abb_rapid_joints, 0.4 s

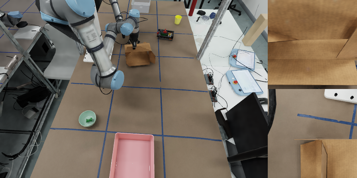R joints 29 -55 116 -108 112 -119, 350 -113 186, -2 4 -100, -15 99 4, 4. L joints -22 -115 -87 -149 -105 -4, 341 67 19, 9 -57 -82, -99 -16 0, 0. Camera 413 -1115 1010, -4 57 -82, 100 6 0
T_ROB_R: MoveAbsJ [29.0,-54.8,116.2,-108.4,112.2,-118.5], vmax, fine, tool0;
T_ROB_R: g_MoveTo 3.6;
T_ROB_L: MoveAbsJ [-21.6,-114.6,-87.2,-149.1,-104.7,-3.6], vmax, fine, tool0;
T_ROB_L: g_MoveTo 0.0;

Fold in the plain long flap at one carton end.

T_ROB_R: g_MoveTo 0.0;
T_ROB_L: MoveAbsJ [-21.7,-115.8,-88.6,-143.2,-104.9,-2.6], vmax, fine, tool0;
